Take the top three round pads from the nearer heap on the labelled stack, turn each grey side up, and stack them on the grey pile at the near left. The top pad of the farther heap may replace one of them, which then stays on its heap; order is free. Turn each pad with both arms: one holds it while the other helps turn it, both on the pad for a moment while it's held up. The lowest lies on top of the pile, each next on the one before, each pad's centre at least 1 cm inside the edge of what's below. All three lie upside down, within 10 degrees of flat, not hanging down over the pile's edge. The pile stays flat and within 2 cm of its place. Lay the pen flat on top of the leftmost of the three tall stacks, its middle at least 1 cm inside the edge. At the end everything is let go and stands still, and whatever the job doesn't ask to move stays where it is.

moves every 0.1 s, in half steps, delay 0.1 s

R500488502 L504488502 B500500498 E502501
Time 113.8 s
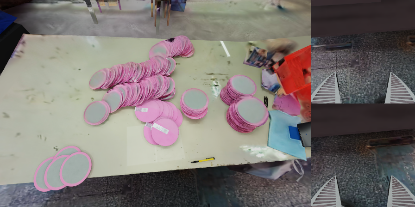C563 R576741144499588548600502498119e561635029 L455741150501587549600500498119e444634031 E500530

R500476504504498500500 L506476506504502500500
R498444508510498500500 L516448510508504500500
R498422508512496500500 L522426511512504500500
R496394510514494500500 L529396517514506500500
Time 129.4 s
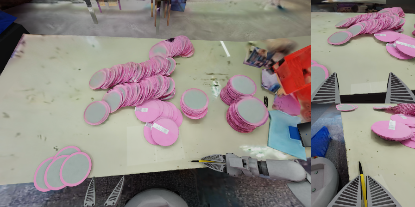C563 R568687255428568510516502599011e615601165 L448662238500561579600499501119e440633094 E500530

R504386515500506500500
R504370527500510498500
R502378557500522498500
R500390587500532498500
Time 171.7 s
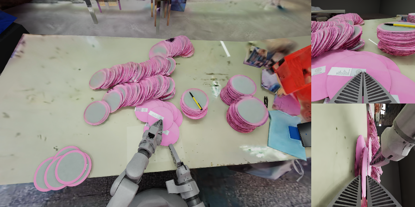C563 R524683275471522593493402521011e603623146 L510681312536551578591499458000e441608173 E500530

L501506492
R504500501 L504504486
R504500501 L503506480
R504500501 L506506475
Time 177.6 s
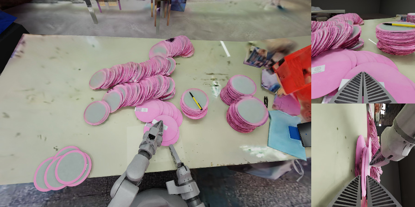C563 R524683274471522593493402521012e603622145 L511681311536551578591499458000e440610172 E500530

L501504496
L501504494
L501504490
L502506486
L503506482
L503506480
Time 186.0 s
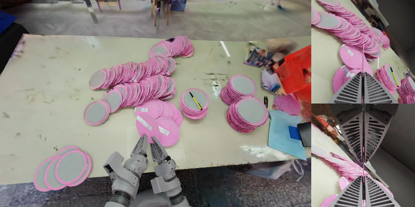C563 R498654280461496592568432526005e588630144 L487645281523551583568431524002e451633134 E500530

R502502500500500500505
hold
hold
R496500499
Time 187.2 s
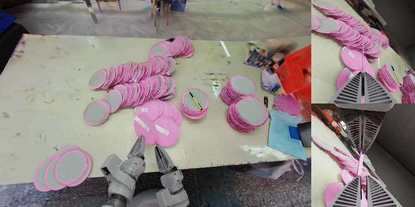C563 R508657268462503593553419524012e601625137 L482645279523549584578439515002e440632130 E500530

R583538484505504426500 L385530445521530566500
R587536486505502424500 L374534437522532574500
R577524495503500436500 L368534435521532578500
R564510503503500448500 L370530435523532576500
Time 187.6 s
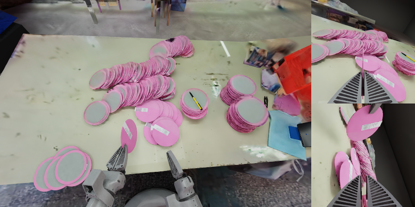C563 R521664264467518593514404523012e610619137 L462649270519545587596475492002e416626118 E500530

R542500506505500466500e519480507 L372530433521530578500
R527494510505500482500 L377532430519530577500e405380418
R513496506503500492500 L383532431519530577500e429384429
R508498503 L387542427517528577500
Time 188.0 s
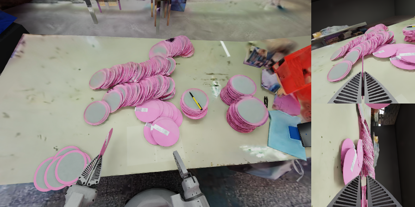C563 R527666264471523593494403522012e614615138 L436651259514539591591531473002e392604102 E500530

R504496503 L391544426515526577500
R504496503 L391544426513526577500
R504496503 L391552428513524579500
R502496502 L389560428513522579500
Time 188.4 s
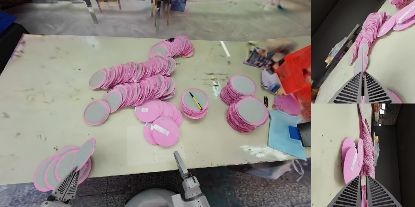C563 R528666264471523593493403522012e614615138 L412656246509532594554578468002e384586094 E500530

R502496502 L400564437510518568500
R502498502 L409568447510514560500e502510502
L434564464508510544500e507532505
L452552483506506527500
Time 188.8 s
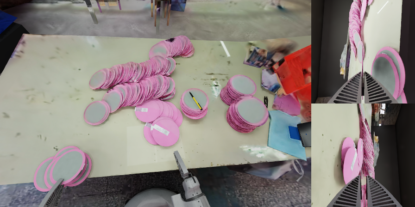C563 R528666264471522593493403521012e614615138 L393670234506529596507595471002e383582095 E500530

L476532499504502513500
L491520507
L501510506
L501502504
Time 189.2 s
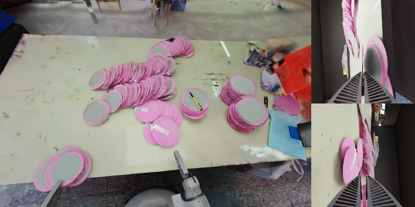C563 R528665264471522593493403521012e614615138 L388677232504527596498596473002e385588096 E500530

L504500503
L506500501
L506500501
L506500501
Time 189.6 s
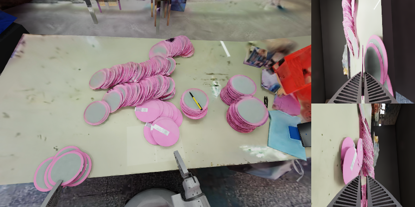C563 R528665264471522593493403521012e614615138 L388678233504527596498596473002e385589096 E500530

L504498501
hold
hold
hold
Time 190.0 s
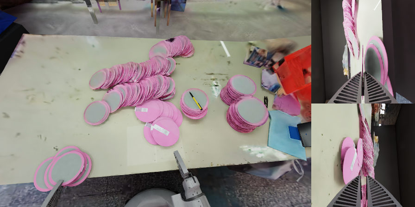C563 R528665264471522593493403521012e614615138 L389678233505527596498596473002e385588097 E500530

hold
L500504500498500500500
L500508500496500499500
L500516500490500501514
L500522500484500500508
L498524500484500502512
L496526499484500502507
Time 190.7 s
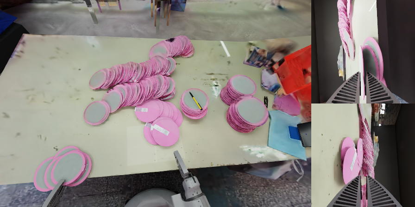C563 R528665264471522593493403521012e614615138 L389681233506534594498594466012e384586097 E500530

L495518493484498502505
L494510487486498500500
L497512467484498500500e497478477
L496510457482498501500e501474466
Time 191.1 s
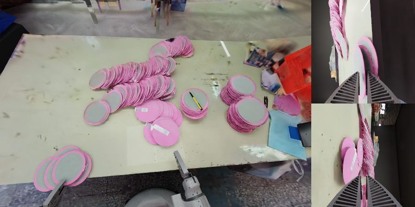C563 R528665264471522593493403521012e614615138 L388683232505543590497590457017e383582098 E500530

L503514448482500499500
L501516450484500500500
L503498466488500500500
L505482479492500499500e505486464
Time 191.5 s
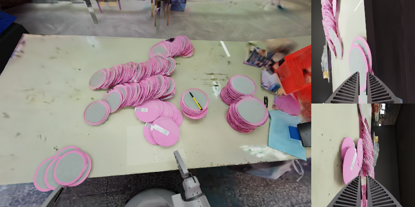C563 R528665264471522593493403521012e614615138 L388683225505552586496586449017e383576092 E500530

L513466492497498495500e508492461
L524452501497496492500
L551456521498494486500
L568466536497492479500
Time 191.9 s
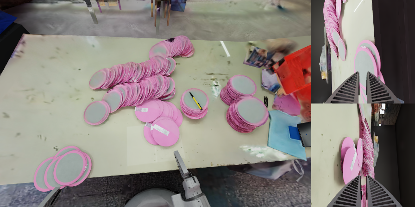C563 R528665264471522593493403521012e614615138 L391674225506553584500585447017e383574087 E500530

R500510502 L588476561498490471495
R500518502 L602484577499488467495
R494534501 L604482590498486469495
R492548503 L603476598500486470495e507572562
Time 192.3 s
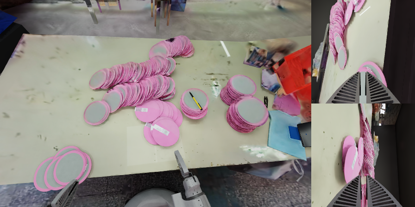C563 R529667265472522593492402520012e613616138 L411673235511555583521580444011e383579093 E500530

R491562505 L603470602501486468495e518590559
R489566507 L604466604501486466495
R488556510 L604466604501486466500
R486546514 L607472600499486465500
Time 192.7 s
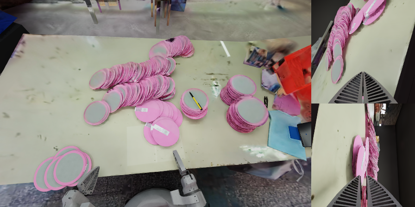C563 R528678266472522593491402520012e608620138 L433673250516555582543571444000e387595106 E500530

R485528520 L609478596497486465500
R485516522 L610482593497486465500
R488506516 L613484589495486463507
R489506508 L617488587493486463500
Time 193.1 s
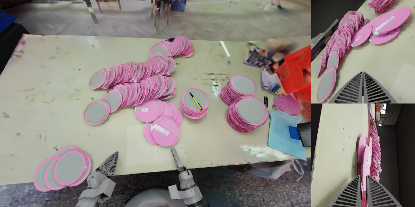C563 R527683270472521593492402520012e604623140 L454671267521553582562557447000e398612121 E500530

R492506503 L619490586491486464500
R494506499 L619490586491488464500
R494506497 L621490584491488464500
R494506497 L624494580489488464500
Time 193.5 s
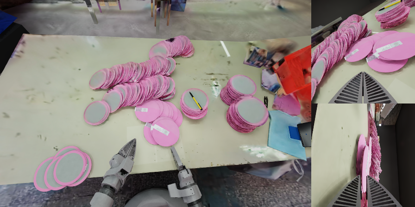C563 R526683271471521593492402520012e603623141 L476671284526552581578538451000e415622138 E500530

R494504497 L628494579487490464500
R496502499 L628494579489490464500
L619498574491490466500
L610502566490492470500
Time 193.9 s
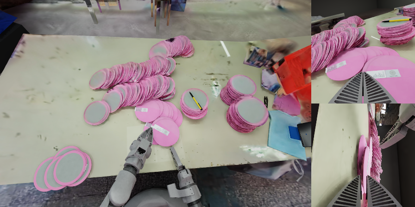C563 R526683271471522593492402521012e603623141 L498672299531552580589514456000e434623153 E500530

L584514548493496479500
L564518535496498483500
L534520519497498490500
L517514508
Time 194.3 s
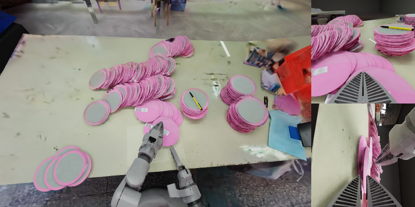C563 R526683271471522593493402521012e603623141 L511677308535551578591501459000e445618163 E500530

L508506503
L506500501
L506496501
L504496501
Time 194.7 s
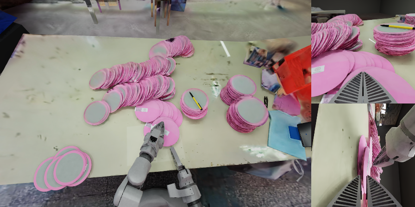C563 R526683271471522593493402521012e603623141 L512679308535551578591500459000e446617164 E500530

L504496501
L504496501
L504496501
L504498501
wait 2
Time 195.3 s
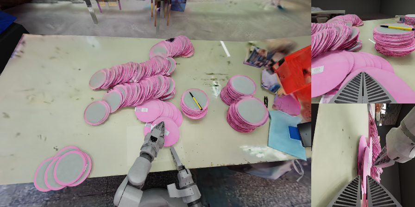C563 R526683271471522593493402521012e603623141 L513678308536551578591499459000e446617164 E500530

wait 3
R500502500
R499502508 L498500500
R498502514
R496500516
R496500516
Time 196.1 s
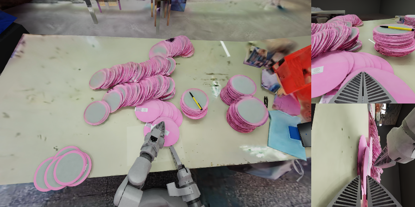C563 R525684272471522593493403521012e602624142 L513678308536551578591499459000e446617164 E500530

R496500512 L498504500
R499500508 L498510500
R499502506 L500518500
R499502506 L502522500
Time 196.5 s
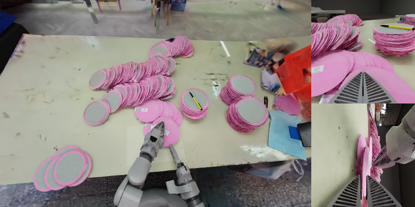C563 R524684274471522593493402521012e601624143 L513679308536551578591499459000e446617164 E500530

L502516498
L501510496
L503506496
L503506496
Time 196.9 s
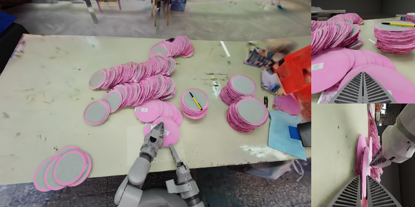C563 R524684275471522593493402521012e601624143 L512682309536551579591499459000e447617164 E500530

R499500506 L503504496
R496500512 L503504496
R497498510 L503504496
R497498506 L503504496e493496505
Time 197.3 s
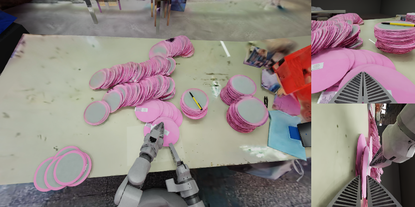C563 R524684276471522593493403521012e600624144 L512682308536550579591499459000e446617164 E500530

L502504498e493496505
L494504501
L494504501
L494504501
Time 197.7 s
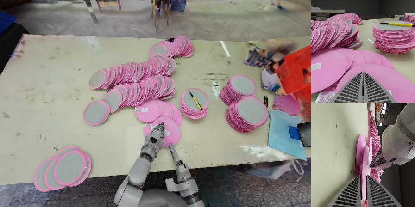C563 R524684277471522593493403521012e600624144 L513682308536550578591499459000e446617165 E500530

L496504501
L496502501
L496502499
L496502499
L496504499
L498504500
L498506500
R500498500 L498508500
L498506498
L499506496
L501506492
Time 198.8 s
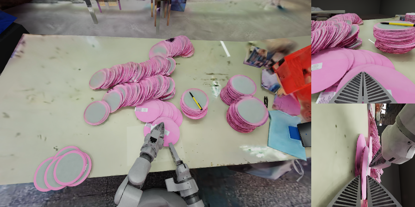C563 R524684277471522593493403521012e600624144 L513682308536550579591499459000e446617165 E500530

L502506488
L503506482
L503508480
L505508479
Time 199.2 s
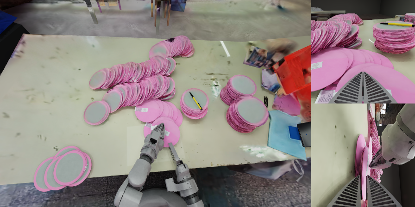C563 R523684277471522593493403521012e600624144 L513682307536550579591499459000e445618163 E500530

L505508479
L505508480
L505508482
L504508486
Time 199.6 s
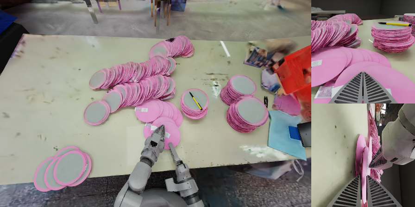C563 R523684277471522593493403521012e600624144 L513682304536550579591499459000e445620160 E500530

L503510490
L503510492
L503508494
L503508494
L503508494
L503508494
L503508494
L503508494
L503508494
R502500498 L503508494
R503500494 L503508494
R503500492 L501494494
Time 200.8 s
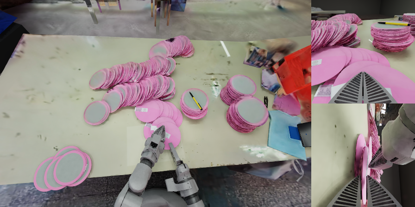C563 R524683277471522593493403521012e600624144 L514682303536550579591499459000e445621159 E500530

R503502492 L501480494
R501502494 L495454489497496495500
R501500494 L488430486497492490500
R501492496498500502495 L477424466491482477522
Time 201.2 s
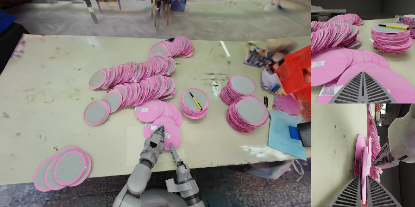C563 R524683276471522593493402521012e601624144 L512676302535551579592497461000e445622157 E500530

R503488496498500502495 L463426450486472468522
R503482496498500500495 L456422427482464455514
R503480494 L452414414479458447500
R503478496 L450412410480456443500
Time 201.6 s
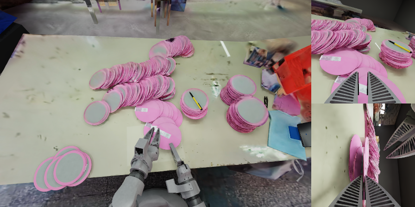C563 R524678276471522593493402521003e603623144 L500660292529551581594471485020e450629144 E500530

R502474498 L452408410482456441500e620506424
R496476499499500506500 L458418423485462447500e573502444
R490478501501500510507 L462426438488468456500
R474482500499502524500 L467450461494476473500
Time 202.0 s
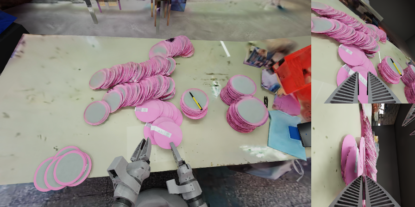C563 R524672276471521593495402520003e605621144 L489645275524552582577439516020e467632130 E500530

R462480501497502534500 L475466478498484484500
R441474500495500546500 L489482490499492490500e483506492
R433468501494500554500 L494490499501496494500e472508498
R429464502493498560500 L495494503
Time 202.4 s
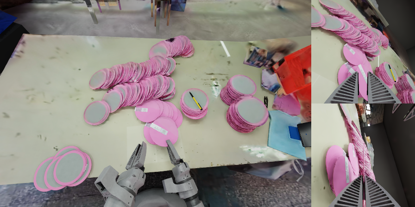C563 R515664279467512594525405521003e600625143 L485640271522552583568431525021e467633127 E500530

R427462504493496560500 L499494504
R433464505494496556500 L501492504e467506503
R435464505494494554500 L501492504e457508504
R449472503494494542500 L493500503
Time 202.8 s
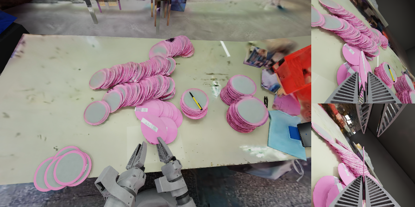C563 R504658280463502593554419524003e593629143 L485640271523551583568431524021e463634127 E500530

R461474505495496532500
R479482505497498520500e474510496
R488490502499500510500e482508495 Le467504503
R491506495 Le467504503
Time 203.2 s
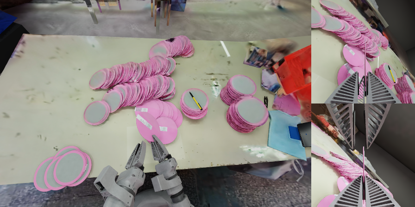C563 R499653282461497592567431527003e588631143 L485639271522551583568431524021e461634127 E500530

R493508493 L494502499
R495506493
R495506493
R495504495
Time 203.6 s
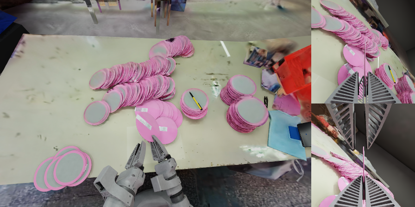C563 R498653281461497592568432527003e587631143 L485640271522551583568431524021e458634127 E500530

hold
hold
hold
hold
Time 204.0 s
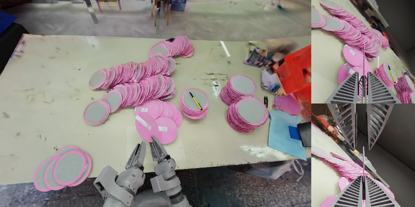C563 R497653281461497592568432527003e587631143 L485639271522551583568431524021e457634127 E500530

L503504507
L504508515
L506520531
L508528544
L508528544500500502495e473494531
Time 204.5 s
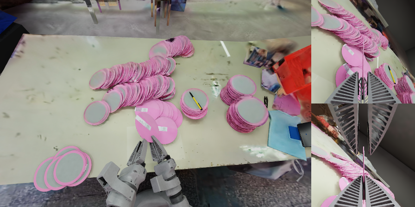C563 R497653281461497592568432527003e587631143 L486642275523551583567430524021e456634129 E500530

L505524537500500502495e472494528
L501514524500500502494
L500506512500500500495
L499502504500500500495
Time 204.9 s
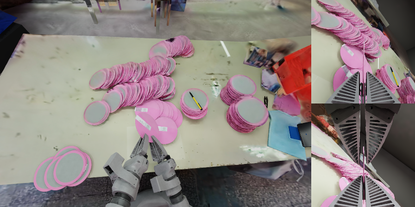C563 R497653281461497592568432527003e587631143 L488645281522551583568431524013e452633134 E500530

L498502502500500500495
L498504502500500500495
L498504502500500500495
hold
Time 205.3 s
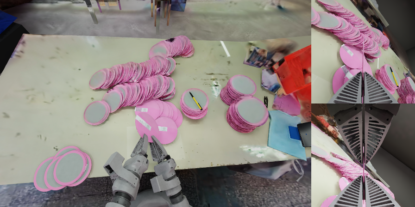C563 R497653281461497592568432527003e587631143 L488645281523551583568431524002e452633134 E500530

hold
hold
L498502500500498502507
hold
hold
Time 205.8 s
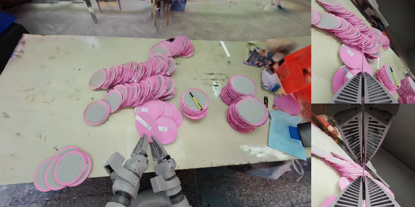C563 R498654281461497592568432527003e587631143 L488645281522551583568431524002e452633134 E500530

hold
hold
R500500500500500500514
R500500500500500500510
R500500500500500500505
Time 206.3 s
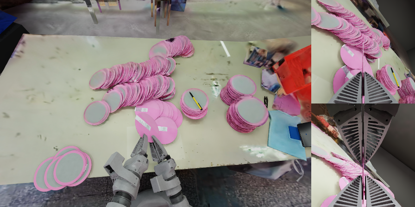C563 R497654281461497592568432527009e587631143 L487646281522551583568431525002e453633134 E500530

hold
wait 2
R503500492
R506500485
R523504469
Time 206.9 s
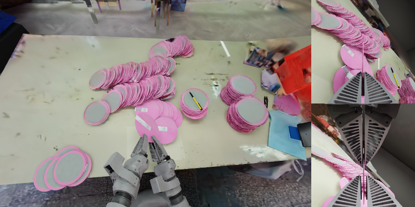C563 R497653280460497592568432528012e588631142 L487646281522551583568431525002e452633134 E500530

R535506454498502500500 L498500500
R560512448486504502500 L483502492505506509500e463502493
R580518447475506505500 L466506483507512519500e444504484
R606526451458512508500 L436514469513520538500
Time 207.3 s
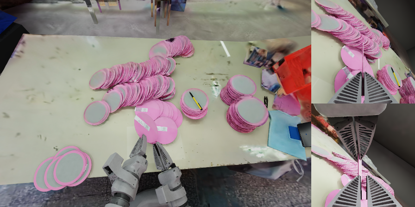C563 R505653271462501592571436530012e595628135 L485645281521550584571433522002e448633132 E500530

R624532453448516511500 L413520457517528551500
R613530456450516511500 L387528445519532565500
R599534456452516509500e548460460 L374532437522532574500
R569528467465512505500e525478469 L368534433521532578500
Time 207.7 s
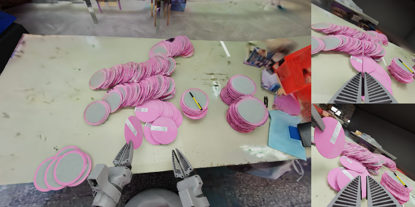C563 R528656265472528592580454538012e610620127 L468647273520546587592462499002e424629123 E500530

R541526469477506503500 L368534433521532578500
R520516485490502503500 L370532433521532580500
R507510493 L374534432519532579500
R502504498 L381536428517530579500e427380429
